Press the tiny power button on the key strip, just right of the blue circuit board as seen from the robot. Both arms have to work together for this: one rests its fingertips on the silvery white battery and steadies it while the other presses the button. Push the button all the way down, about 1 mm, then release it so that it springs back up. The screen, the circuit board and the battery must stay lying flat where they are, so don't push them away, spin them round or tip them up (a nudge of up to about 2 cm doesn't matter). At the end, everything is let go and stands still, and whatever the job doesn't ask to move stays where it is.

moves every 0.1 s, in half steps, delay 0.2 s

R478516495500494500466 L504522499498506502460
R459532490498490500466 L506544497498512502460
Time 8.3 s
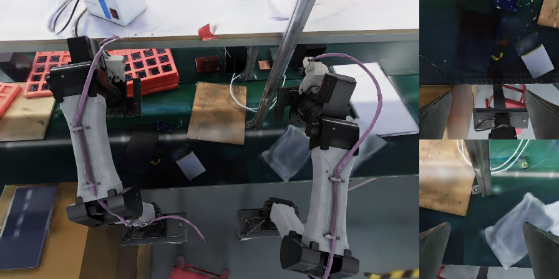C563 R561638349491555583600505508087 L436639342496588548600500508087

R439542486500486498460 L509558495497520504460
R435538485503486496466 L513554492499526504460
R438538483502488498475 L517550492501530504460
R439540486500488498492 L523552497501534504479
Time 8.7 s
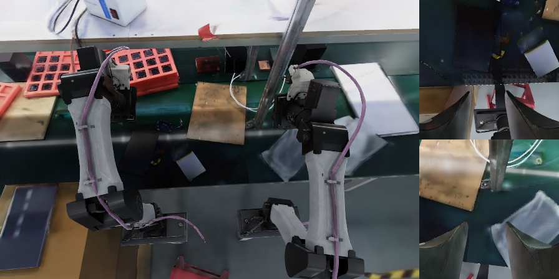C563 R551645347482558580598504519028 L436650342498590543600501503021

R439542486500488498500 L524554501499536504500
R441542488502488498500 L524554503499536504500
R441542486502488500500 L525554507501536504500
R441542486500488500500 L527552512501536504500
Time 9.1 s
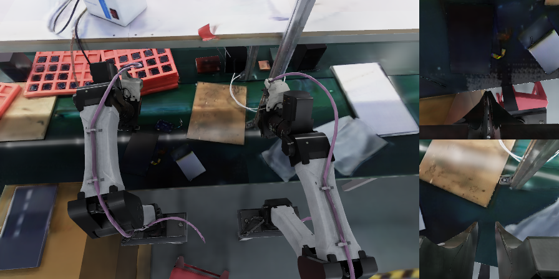C563 R541653344475559577596503529020 L439661342503591540599502490000

R439542486500486500500 L527550512501536504500
R439542488500486500500 L528550518499536504500
R439544488500486500500 L529554524497538504500
R439544488500486500500 L530558528495538503500
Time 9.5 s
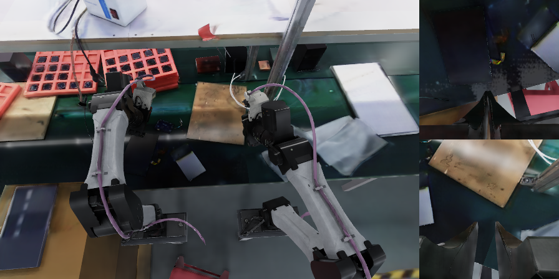C563 R528662341465560572591502542020 L442672344507592538596504472000

R437548487498486498500 L532560533494538503500
R437552487496486497500 L533556537494536503500
R437550487496486497500 L535552541494536501500
R437550487496484497500 L536550543494536501500
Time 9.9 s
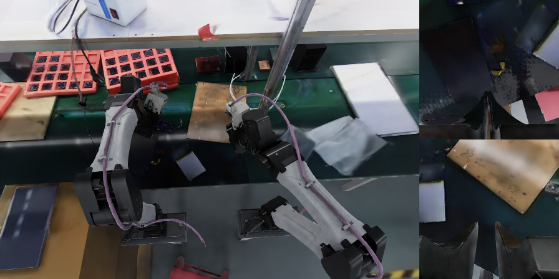C563 R517671339457561566585501553020 L447682349512594532589504455000

R437550487498484498500 L535544551496538501500
R437550487498484500500 L536534559500538502500
R437552485496482497500 L537522572502538502500
R436552483496482497500 L538514578504538501500
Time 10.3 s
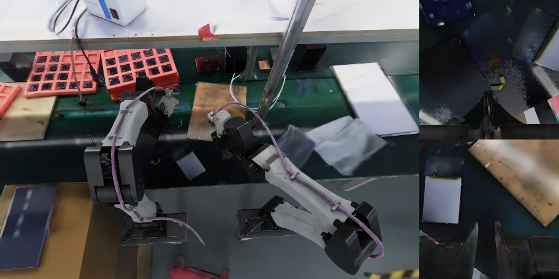C563 R505679337450563560577501563020 L452693354515597521580501441000

R434552483496480497500 L540514578504538501500
R434552483496480497500 L538516576502538500500
R434552483496478497500 L540516574500538502500
R438550479496478497500 L537514570500536500500
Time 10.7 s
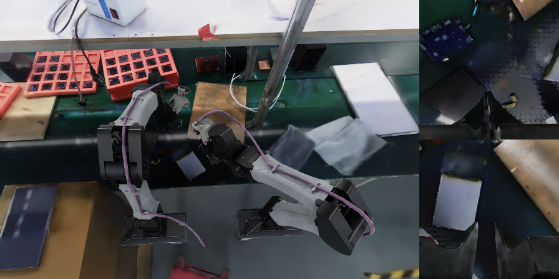C563 R494688335445564553570501572020 L457698364517597516569500428000

R456536484496484497500 L529506554504528501500
R460528484498484500500 L526504548504526499500
R459520488500484502500 L524500544504524499500
R459520486500484502500 L524502544502522498500
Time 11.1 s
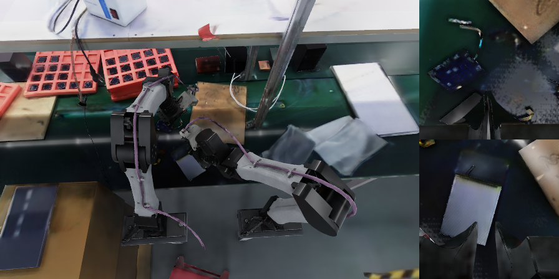C563 R487695333442567547564501576020 L460702371517598511559499419000

R463518487498484500500 L523504537502520498500
R467512489500486500500 L521502535504516499500
R467504493502488502500 L520498531504514499500
R466496497503488505500 L520496529502514498500
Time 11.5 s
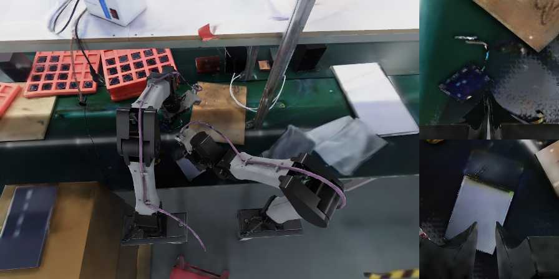C563 R483700332441568543560502580020 L462704375518598509552498415000

R466494497501490504500 L518498529502512498500
R466494497501490504500 L518500529505512497500
R462490501503490506500 L517500525505512497500
R463482505505490509500 L517496521505510497500
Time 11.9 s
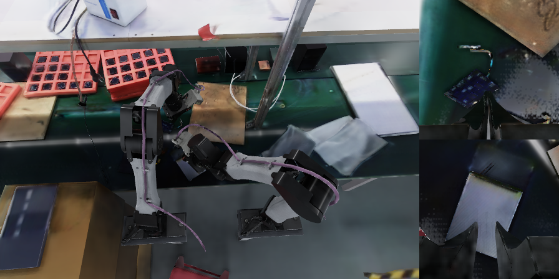C563 R482703330441570540557502582020 L463705378518598507548498412000

R467478506505492509500 L516492518505508497500
R471476506505494509500 L516492516503506496500
R473476506505494509500 L514494516503504496500
R473478506503494506500 L514494516505504497500
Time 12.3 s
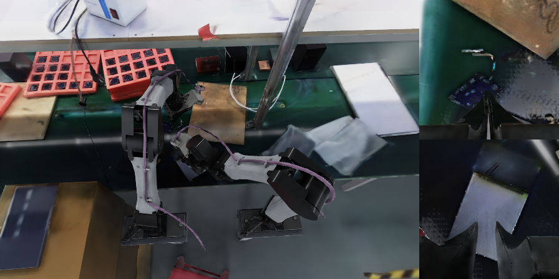C563 R481704330440570539556502583020 L464705378518598506546498411000

R473478506503494506500 L513496512
R477482505503496506500 L509496505
R488490500 L505496505
R494496499
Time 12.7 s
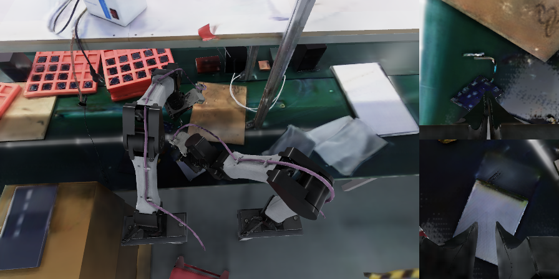C563 R478702331437568539554502584020 L465705380519598507544498410000

hold
hold
hold
hold
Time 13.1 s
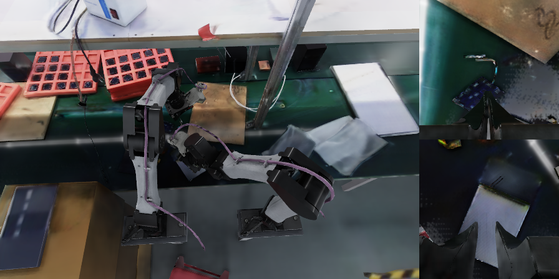C563 R477701331437567539554502584020 L466705380519598508544498410000

hold
R504512501498500498500 L508504513501500504500
R506522499497500495500 L519506525503500506500
R508532497495500493500 L524512530503500508500
R510534497495500491500 L521516527503498510500
R510524497497500494500 L508512517501494510500
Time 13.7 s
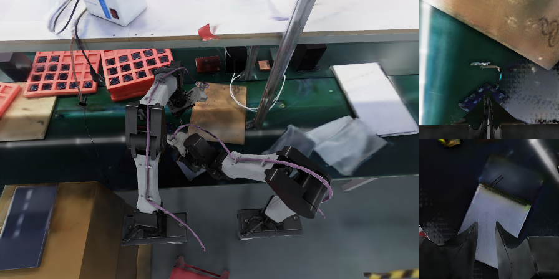C563 R477704330438569537554503584020 L469706384519598509542500409000

R510524497497500494500 L501514510499492510500
R510524497497502495500 L497516508499492510500
R512526498497502494500 L497516506499492508500
R513522496495502493500 L494518499497494508500
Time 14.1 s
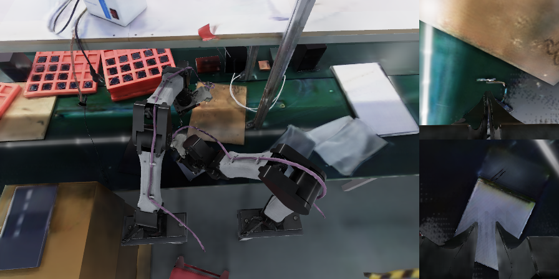C563 R478707330440571536553502584020 L472708387517598509541501409000

R513522496495502493500 L492516499497494508500
R513522496497502494500 L490514499497494506500
R513522496497502494500 L492516497497494506500
R513520496497502494500 L493516495495494505500
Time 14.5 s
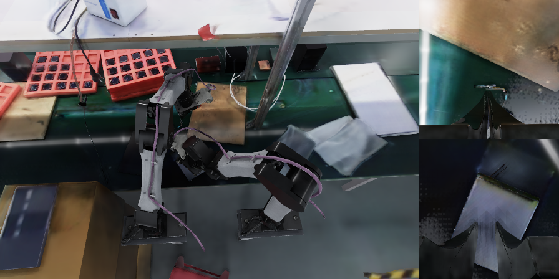C563 R478710330441573535554503584020 L472711386515599507542500409000

R513520496497502495500 L492512497497494506500
R513520496497502495500 L492506499499496506500
R515520496497502494500 L492500499499496504500
R515520496497502494500 L492500499499496504500
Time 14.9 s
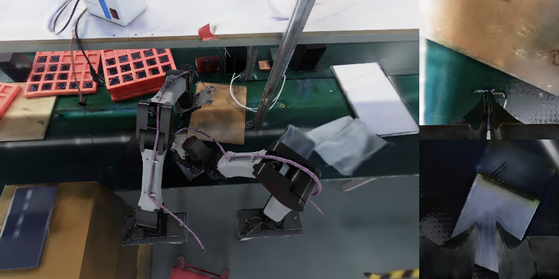C563 R478710330441573535554503584020 L472713386514599505542499409000

R513520496497502495500 L494500501501496504500
R513520496497502495500 L494500501501496504500
R515520496497502494500 L494500497499496504500
R515520496497502494500 L494500497
R513520496497502495500
R513520496497502495500
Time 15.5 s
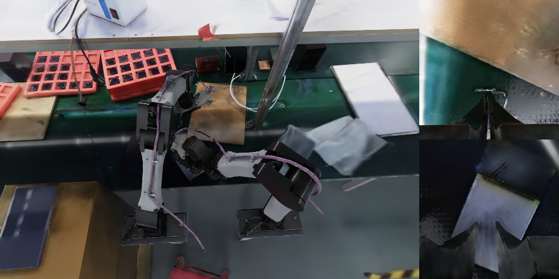C563 R478710330441573535554503584020 L471713386513599506543500410000

R515520496497502494500
R515520496497502494500
R513520496497502495500 L497506495
R513520496497502495500 L493512495496500499500
R515520496497502494500 L493512493
R513520496497502494500 L493518491
R513520496497502495500 L493524491494500501500
R513520496497502495500 L493526489492500501500
R513520496497502494500 L493530489492500501500
R513520496497502494500 L493528489492500501500
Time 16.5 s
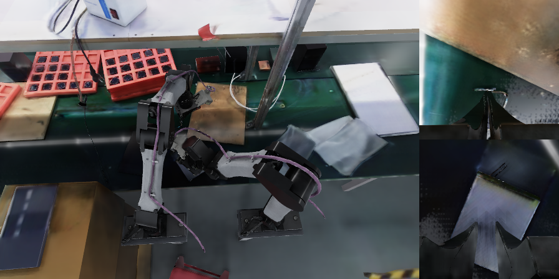C563 R478710330441573535554503584020 L471714386512599505544499410000

R513520496497502495500 L493520491494500501500
R513520496497502495500 L493518491
R515520496497502494500 L493518493
R515520496497502494500 L493518493
R513520496497502495500 L493518493
R513520496497502495500 L493518493
R515520496497502494500 L495518493
R515520496497502494500 L495518491
R513520496497502495500 L498500498500500500500
R513520496497502495500 L498482502504500499500
R508502499500502500500 L499460506508500497540
R504484503503502505500 L501438510514500498540
R501462504507502509540 L497426506515502496540
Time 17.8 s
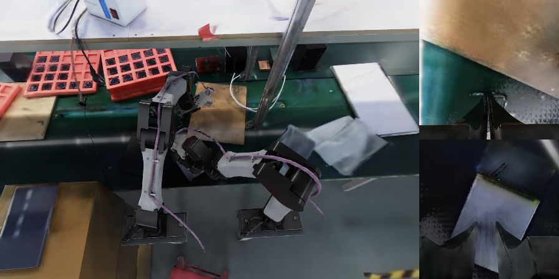C563 R478710330441573535554503584020 L470715386511599504544499410012

R499440506510502515540 L490410501515502496540
R508428499510502514540 L484404498515502496540
R519436493507502509528 L482410500515500496524
R526454487502502502520 L484424500513502496507
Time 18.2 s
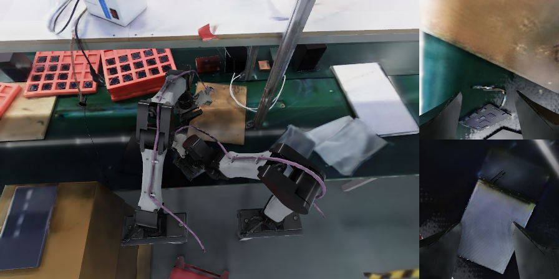C563 R477703331437568538553502585067 L470711385511599505544499410080

R524466489500502500506 L488436498510502497500
R526462487 L484432496511504495500
R528450486 L481422493513504496500
R519452493505502507500 L482424498515504496500
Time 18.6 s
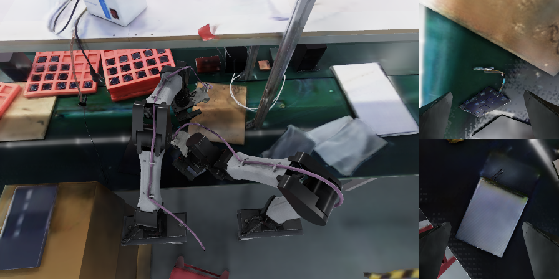C563 R481698328439570537553502585086 L467707383511599504545499410086

R506464499505502507500 L492434501515504496500
R506484501 L500448500513504496500
R506492501 L500458498508504497500
R506490501 L500456498508504497500
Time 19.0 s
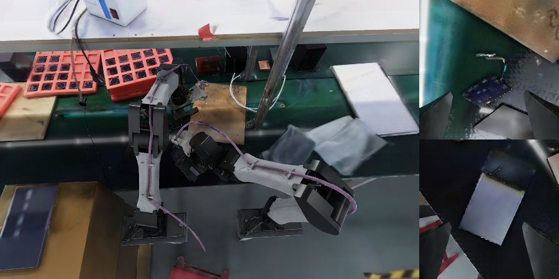C563 R483693327437568538553502585086 L465703383511599506545501411086

R506490501 L502454502511504495500
R504490503 L501458504511502495500
R502490502 L502468502508502497500
R502496502 L500486500
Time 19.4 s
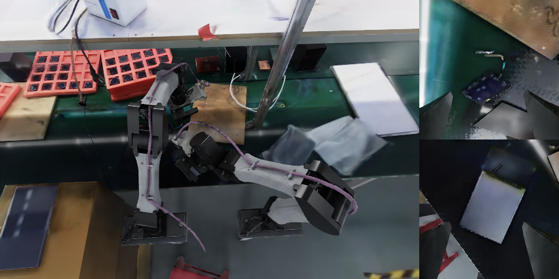C563 R483693327437568538553502585086 L465700383512599509543503410086

L501502496
L501508496
L500506498
hold
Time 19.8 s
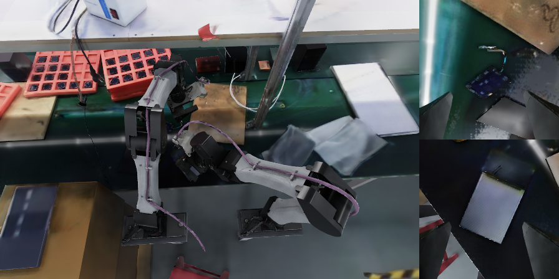C563 R483692327437568538553502585086 L465697383513599511543504410086

hold
hold
hold
hold
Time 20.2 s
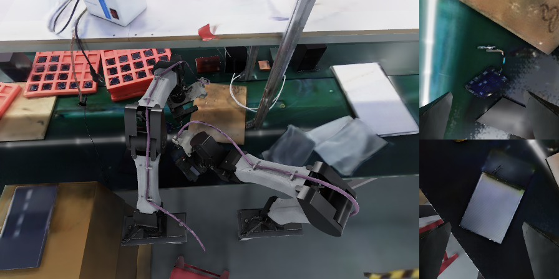C563 R483692327437568538553502585086 L465697383513599510543504410086

hold
hold
hold
hold
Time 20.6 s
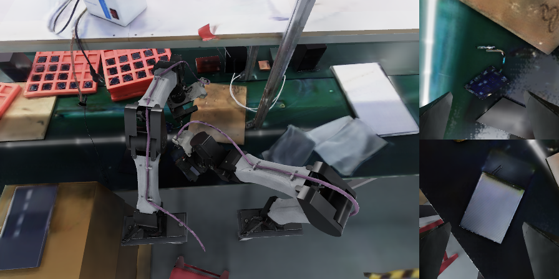C563 R483692327437568538553502585086 L465697383513599510543504410086

hold
hold
hold
hold
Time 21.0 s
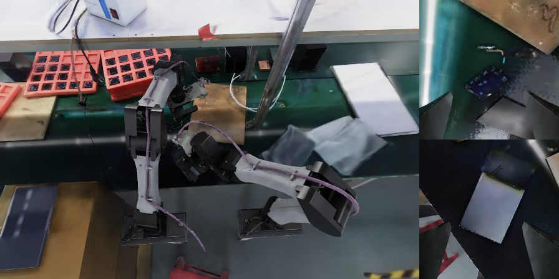C563 R483692327437568538553502585086 L465697383513599510543504410086

done
